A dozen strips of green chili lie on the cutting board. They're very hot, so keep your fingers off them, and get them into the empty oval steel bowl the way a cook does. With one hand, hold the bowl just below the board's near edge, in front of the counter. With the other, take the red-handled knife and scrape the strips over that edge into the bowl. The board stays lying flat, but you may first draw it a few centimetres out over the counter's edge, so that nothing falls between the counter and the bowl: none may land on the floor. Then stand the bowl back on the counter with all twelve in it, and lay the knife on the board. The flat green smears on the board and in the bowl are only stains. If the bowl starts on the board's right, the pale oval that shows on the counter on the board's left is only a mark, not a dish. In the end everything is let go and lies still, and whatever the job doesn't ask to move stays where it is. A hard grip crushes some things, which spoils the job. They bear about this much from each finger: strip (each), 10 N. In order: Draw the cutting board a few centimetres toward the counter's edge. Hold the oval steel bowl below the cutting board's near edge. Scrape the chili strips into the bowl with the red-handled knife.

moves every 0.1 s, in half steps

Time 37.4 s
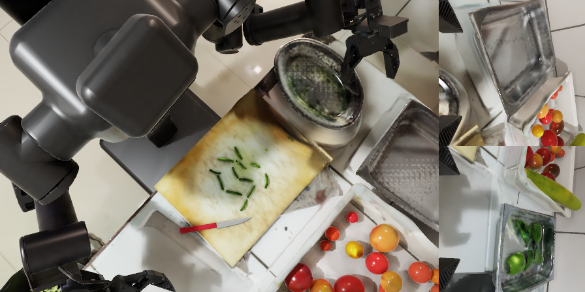C580 R474722185571560463453503412103e393711275 L610722322534559427409500458103e510716366

R521504516506496500495
R541506530508490500495
R576504551513482499486
R596508565518478499488
R614508575523474497480
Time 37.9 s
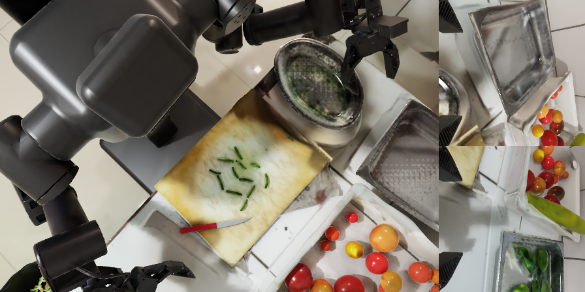C580 R489725197575564480463515408090e398712267 L610722322534559427409500458103e510716366

R619510577523474497486
R622508577523474497480
R622510579523474497486
R620508578523474497480
R620510581524474499485e576500458
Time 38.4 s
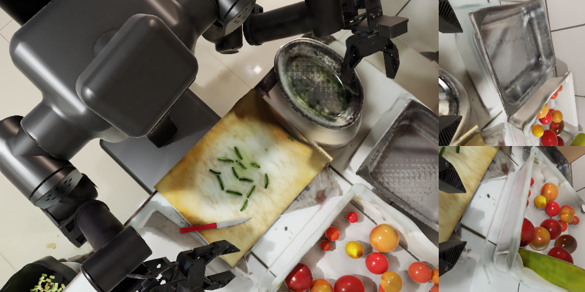C580 R518729217577563511485535408063e415715254 L610722322534559427409500458103e510716366

R617512581524474499481e575496459
R609516569521478501487
R605522571517482500487
R599528571511486500492
R585536568508492500493
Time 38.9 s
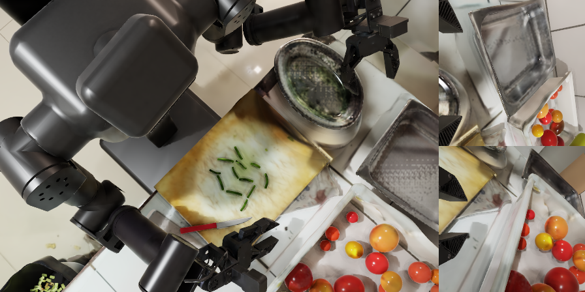C580 R541735233574559532499548412044e431714250 L610722322534559427409500458103e510716366

R576538562506494500500
R555534550e523498506
R542526537e510498496
R517518511
R506506506
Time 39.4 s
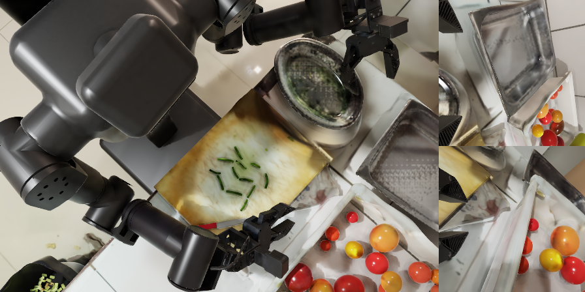C580 R554742243573559535501551414041e437714253 L610722322534559427409500458103e510716366

hold
hold
R500504503
R499510504
R497512503
R496514501e483498480
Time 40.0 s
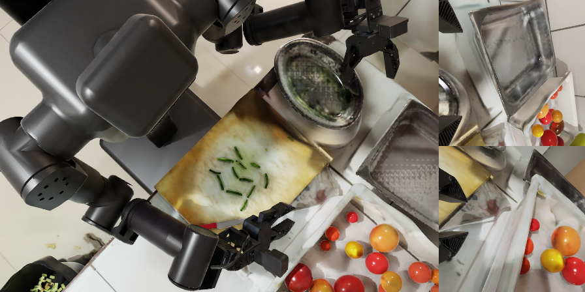C580 R554743244573558535501551414041e437714253 L610722322534559427409500458103e510716366

R497514500e480498475
R496518493
R499514499
R500514500
R499516501e483496477
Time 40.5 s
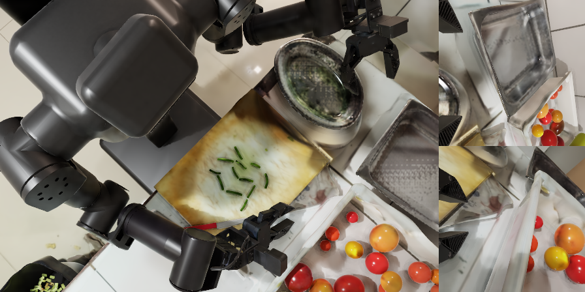C580 R555746244573558535501551414041e434713249 L610722322534559427409500458103e510716366

R497516503e480494472
R496518493
R499514496
R499512499
R497516500e487494482
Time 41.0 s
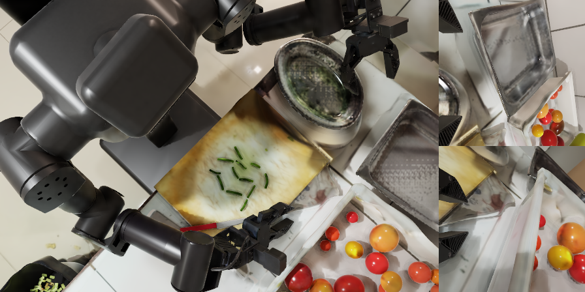C580 R555748244574557535502551414040e432713246 L610722322534559427409500458103e510716366

R500500500500500500500
R500500500
hold
hold
hold
R489500511
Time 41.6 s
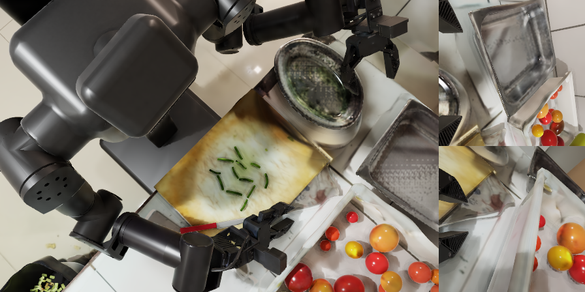C580 R555748244574558535501551414040e430712244 L610722322534559427409500458103e510716366

R477500523
R470500530
R466502528
R465506532e459502501
R463508534e458500497
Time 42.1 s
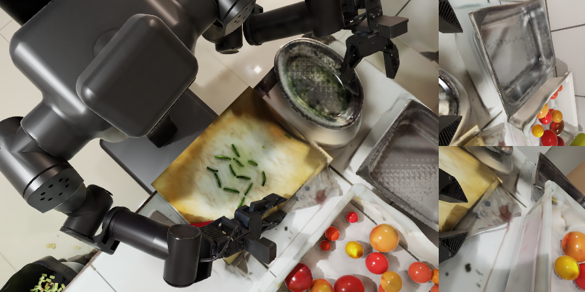C580 R549746250575557534501550414040e424713247 L610722322534559427409500458103e510716366

R462510532
R465512535
R475514525
R483514514
R487512507
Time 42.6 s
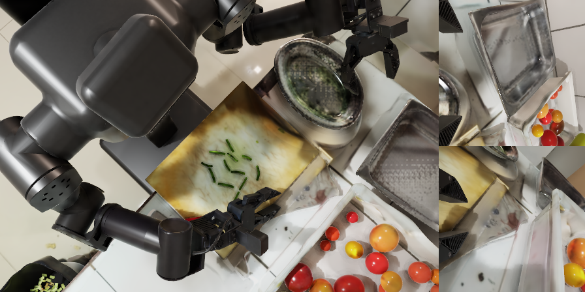C580 R545746254575557534502550413040e419714249 L610722322534559427409500458103e510716366

R489512508
R490512507
R490512507
R490512507
R490512507
R492498500 L482502516504504490487
R494484492 L466504531507506479487
R484460484 L439512558514508466463e381486548
R475438477497500500500 L419516575520512458469e347456593
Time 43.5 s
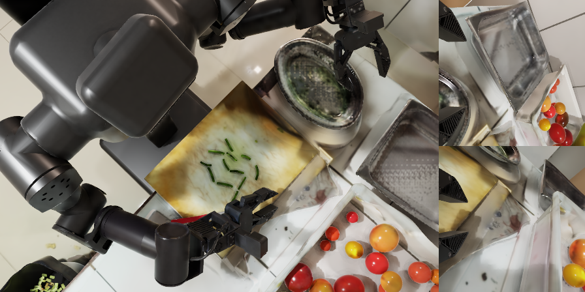C580 R543744254573558536502551414040e420714248 L605720326540555427409517463087e498716369

R452442472490500496500e456486467 L399528595526514455460
R435456472486498494500e424478460 L392532602527514453463
R401488469477496497500 L387538607528514455467e360326643
R388494473473496496500 L383542606528516455479e399328609
R374504479473494496500 L383540603530518456490
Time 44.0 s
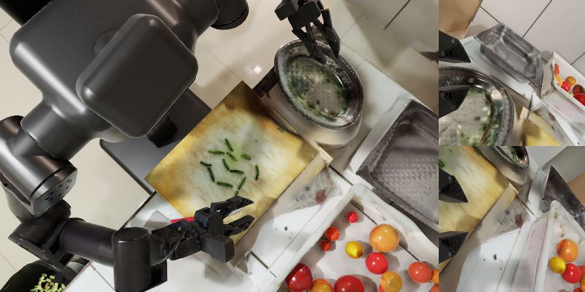C580 R522733246575560528506535407040e396705241 L579722349557543430430570486031e462683401

R371504481473492496500 L387534602528516455500
R370508483473492499494 L397524600524514453500e472408531
R370506486475492500494 L397522597524516453500e483420525
R371508487476492499494 L408528586523514458500
R373510489476494499500 L416532578520514458500
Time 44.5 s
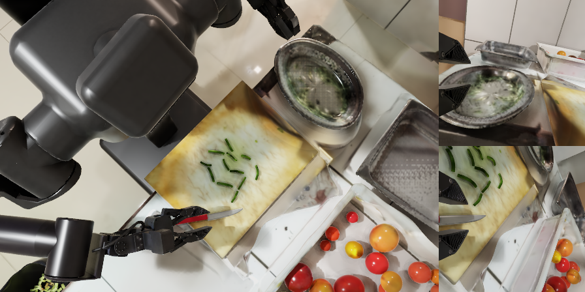C580 R493732240578560517514509401035e363679246 L555728370564530429466594509029e456665407

R391524496483496503500 L436554558514510469500e501486507
R411532498489496503500 L456576541511508477500e513508507
R446536497493498501500 L480570511504504490500
R467540499 L499554496
R489522503 L504528493e520504514
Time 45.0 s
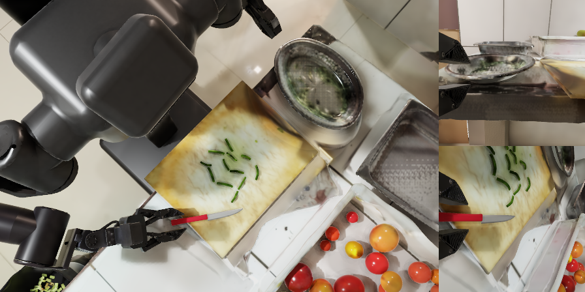C580 R478739239577562513516501401034e353666256 L548743376565526429480597516029e458667407

R496508501 L504508496e514492514
L497502500
hold
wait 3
R504512501 L509504483
R510522501499502499500 L520508466
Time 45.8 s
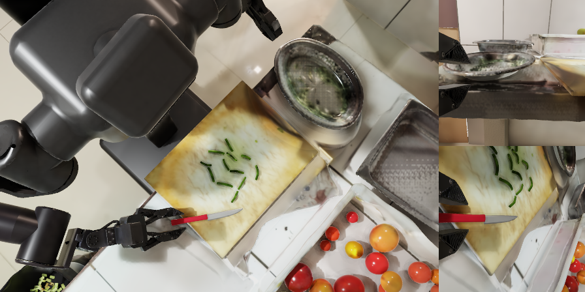C580 R478741239577562513516501401034e353667256 L549744374565527428479596517029e460666409

R514528500499504499500 L531506455e517500511
R516530501 L534508458e525494520
R513526501 L523512463
R510522501 L523512469
R507512501 L517504480e517500511
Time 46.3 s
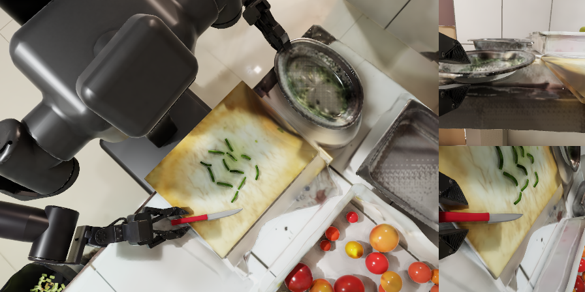C580 R481747239578562512514501401034e356672255 L555747367565526429479596517029e464667411

R504504499 L510498490e514492511
hold
hold
hold
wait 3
R497506500500502503489 L500502500500500500472
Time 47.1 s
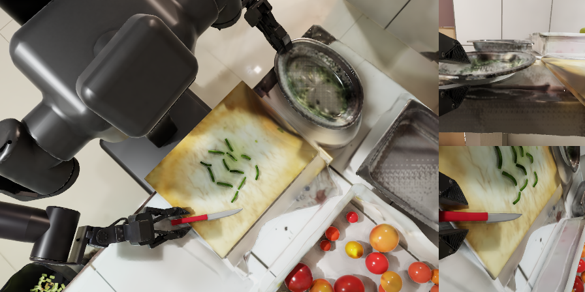C580 R481747239578561512514501401033e356672254 L556746365565526428480597516024e466666412

R497510500500502503489 L500502500500500500472
R497510500500500500469 L500502500500500500481e517482517
R496510499499500501474 L500502500500500500493e524478521
R493512496500502503483 L496504499500502503493
R493512496500502503485 L497506500500500500493
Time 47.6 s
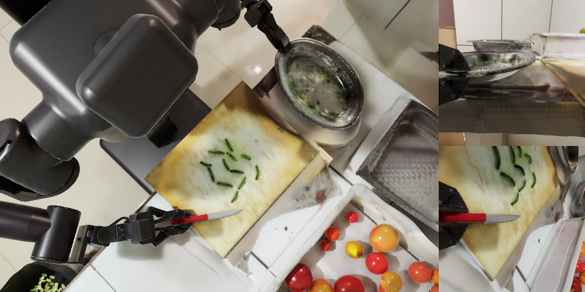C580 R482747240579561512515501401016e356672254 L556747365565525428480597516008e468663415

R493492496500502503485 L501484501
R492472497500502503485 L501462501e513444521
R494458497 L500452503e518432527
R503448500 L493458501
R503468500 L496474499
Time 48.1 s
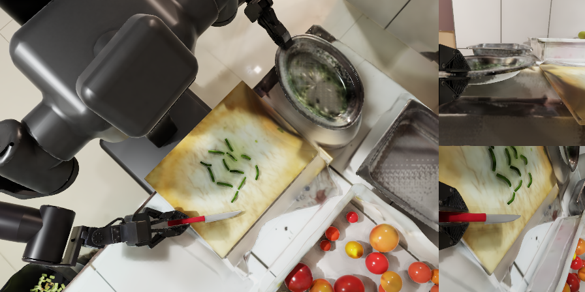C580 R481741239577562511513501401016e354669255 L556739365565526428480596517008e468655417

R504484501 L504488501
R503494503 L504496501
R504492501 L504494501
R504492501 L503494500
R504492501 L504496499
R503494500 L503498497
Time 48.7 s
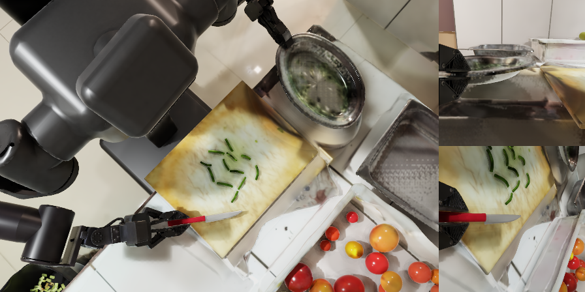C580 R481740239578562511514501401016e354669255 L556738365565526429480597517008e469654418

R501496501
hold
hold
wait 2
R504500499497496500490 L482500513497510500493
R506500497496494499490 L463500525496520499493
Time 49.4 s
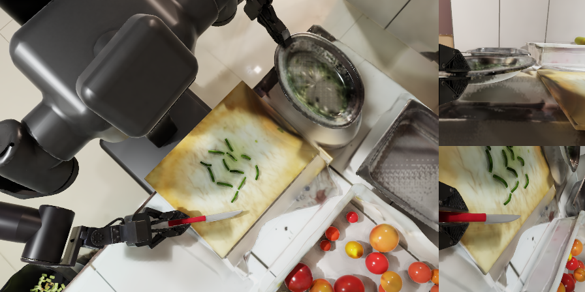C580 R481739239578561512515500401016e354669255 L554737366562523425482597515008e472653419

R510500496493492499490 L438506548499534499493
R511502497493492499490 L425504561497542497493
R514502497492488497490 L418506568500548500493
R514502497490486499490 L416506566503550503493
R517502494489486497490 L419504558503550503493
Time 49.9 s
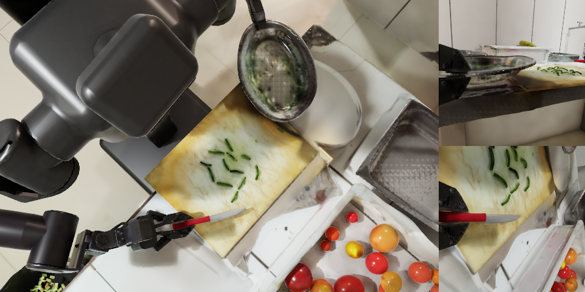C580 R485739238578561514524492403016e356670249 L533737381528520406491598518008e488650424

R521500493487484496490 L424502551504550501493
R521502493486482494490 L431500538504550501493
R524502493484482496490 L436500530501550501493
R524504493484482496490 L442498518501552501493e646456499
R525500492483480494490 L434498515504556507493
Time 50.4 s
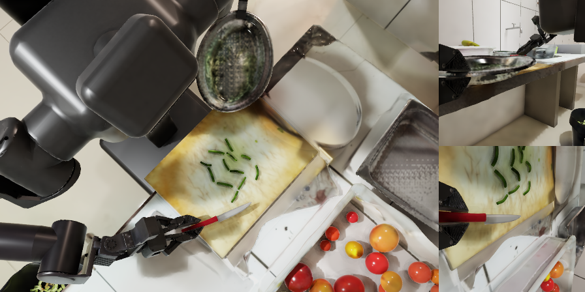C580 R490739237579559518538478410016e360671240 L518736388485521403502598521008e510644426

R524502490484480496490 L431496515504554507493
R525500492484480496490 L436494513503552506493
R525500492483482494490 L455510508503544503493
R524500490484482496490 L472528506500536500493
R520502492487484496490 L487558501500526500493e552552479
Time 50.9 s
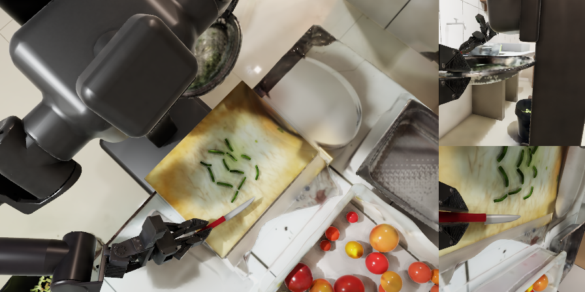C580 R496739235578558524550465421016e366673232 L506739390450521416507598520008e526645422

R520500489487486496490 L500582494500518500493e550576476
R517504494489488497490 L508592492500516500493
R517502494489488497490 L516594487500514497493
R516506499492490497490 L523572469499510496493
R516508499493492499490 L524552453496506496493
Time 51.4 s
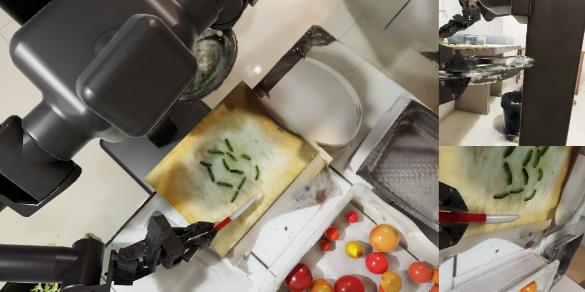C580 R500740234577558526557456430016e370676229 L507758388440521423509598520008e531662418

R514514503496494499490 L514526429497508497493
R517514506494494497490 L507512408499508499493
R514520511 L492498395497510500493e545486483
R514522514 L477498395499510499493e540490483
R510522513 L456494402499510501493
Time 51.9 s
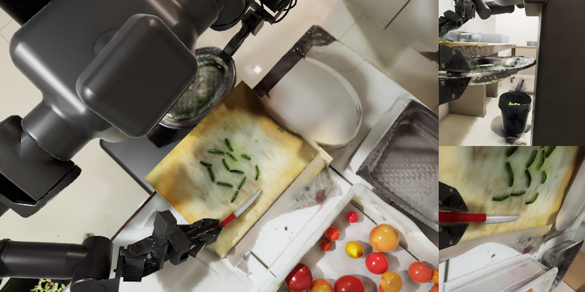C580 R503743236577558527559454434016e373681229 L506761367436522427511597519008e537663414

R508522511 L445496405499506501493
R506518506 L441498409
R503516503 L439496411499502501493
R500514500 L451496431
R499514499 L466496446
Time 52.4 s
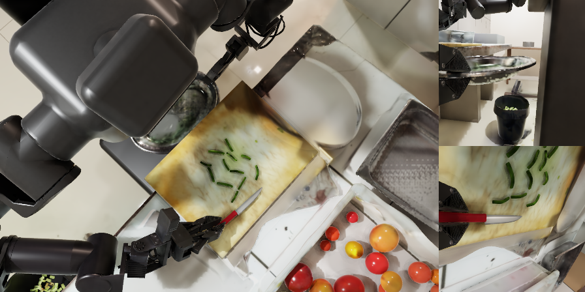C580 R505746238577558527559453434016e374684231 L492761345433522429511598519008e535666414

R497512500 L483500475
R496512499 L494500489
R496512499
R496512499
R496512499
R496512499
R496512499
R493512499
R493512499
R493512499
R494510500
R479508516
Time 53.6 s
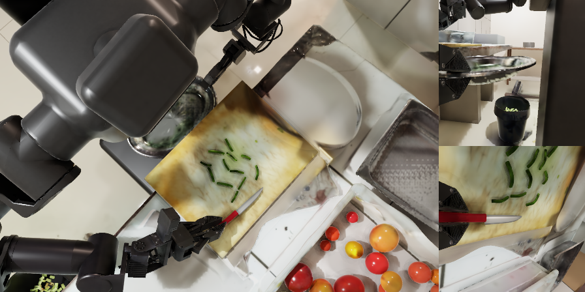C580 R505746238577557527558453434016e374683231 L490761342433521429511598519008e534667414

R463506534
R445506555
R438506565
R433508569
R435508568
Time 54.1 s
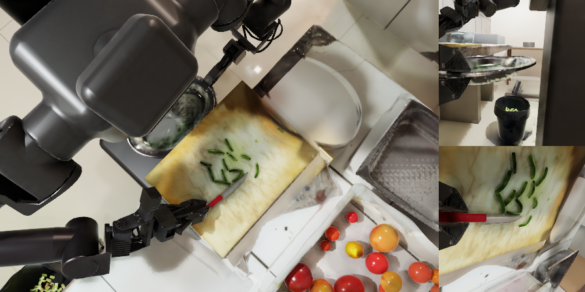C580 R493746251578557526557452433016e366673232 L490761342433521429511598519008e534667414

R433508569e467454513
R433508572e470456516
R433508572
R432508571
R432508571
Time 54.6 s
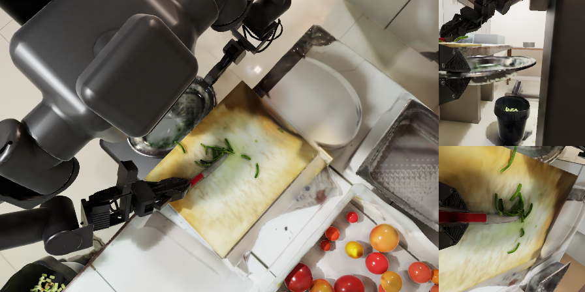C580 R479746267578557526557452434016e360662234 L490761342433521429511598519008e534667414

R432508571
R433508569
R435508568e479470527
R441508562e480476528
R448506552
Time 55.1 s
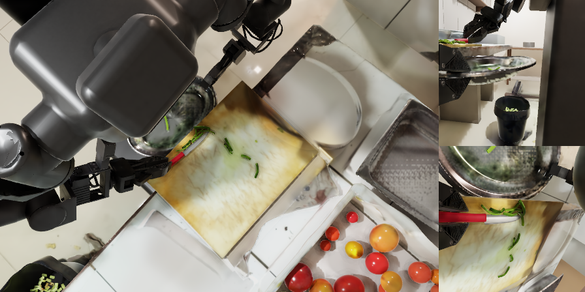C580 R465747282577557527558452434016e355654239 L490761342433521429511598519008e534667414

R455506545
R458506542
R476504524
R490502510
hold
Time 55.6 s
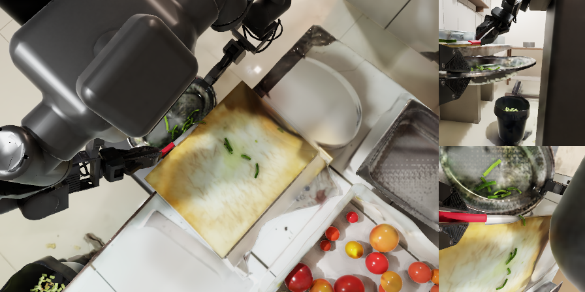C580 R459748288576559527559454434016e354652241 L490761342433521429511598519008e534667414

hold
hold
hold
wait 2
R484496487
R469492472
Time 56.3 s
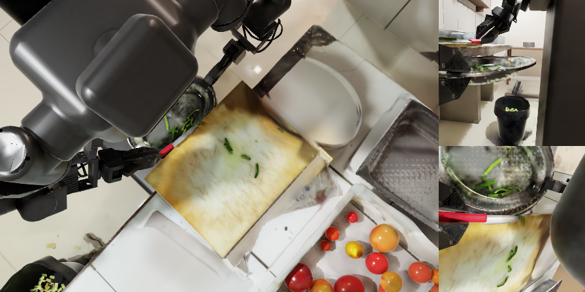C580 R457747286577558527558454433016e354650240 L490761342433521429511598519008e534667414

R473476476
R486458489
R520460489500496500490
R545474477499494501490
R585484460499490499490
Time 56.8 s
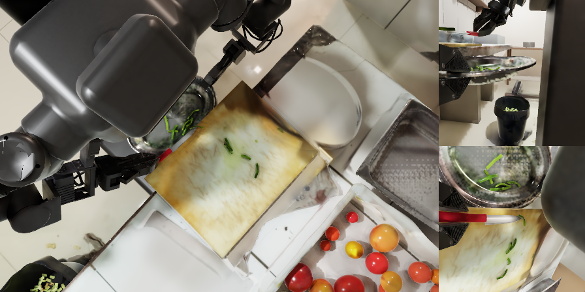C580 R460740281575560529561456435016e358643236 L490761342433521429511598519008e534667414

R613490449497488497490
R630492444496484496490
R632490448496482496490e712492297
R630492444493480496490
R626498445492478497490e675472407
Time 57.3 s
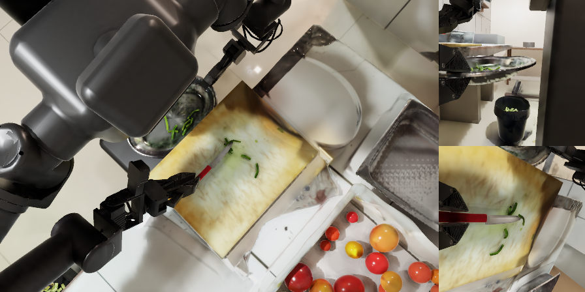C580 R487740269572560536567456440016e389648203 L490761342433521429511598519008e534667414

R634492445494482494490
R629494448497484497490
R626496448496486499490
R620496448496486499490
R591508463499490499490
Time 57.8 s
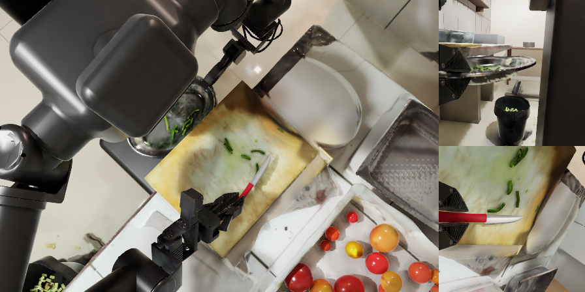C580 R517739255567560544574454450016e419645194 L490761343433521429511598519008e534667414

R565522475499494499490
R525542494
R508546503
R479530521
R460510534
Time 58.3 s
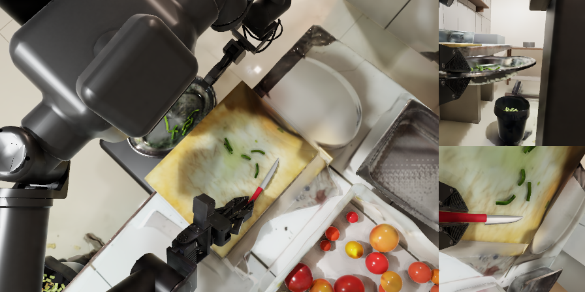C580 R525747253567559545574453452016e428650195 L490761343433521429511598519008e534667414

R436506547e458506500
R426506551e449506500
R422506555
R419506555
R421506554
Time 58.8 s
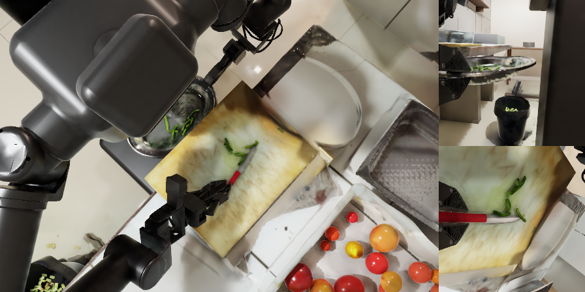C580 R507746266567559545574452453016e416651195 L490761343433521429511598519008e534667414

R421506554
R421506554
R421506554
R421506554
R422506552
